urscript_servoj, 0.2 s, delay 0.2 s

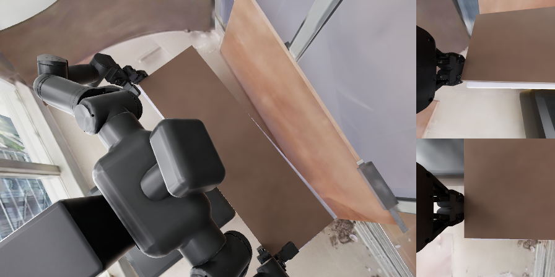R joints 36 -31 -16 -103 -22 63 14, 100 -464 0, 7 0 -100, -1 -100 0, 0. L joints 41 55 -3 -73 -36 -11 -5, 154 554 0, 44 1 -90, -90 0 -44, 0. Camera 92 -62 1325, 10 13 -99, 79 -61 0
servoj([0.6343, -0.5409, -0.2733, -1.7978, -0.3904, 1.0993, 0.2429]) # right
rq_move(255) # right
servoj([0.7227, 0.9565, -0.0546, -1.2745, -0.6281, -0.1915, -0.0877]) # left
rq_move(255) # left

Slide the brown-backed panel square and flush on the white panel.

servoj([0.6291, -0.5497, -0.2654, -1.7881, -0.3866, 1.0912, 0.2494]) # right
servoj([0.7442, 0.9511, -0.0523, -1.2941, -0.6299, -0.1852, -0.0820]) # left
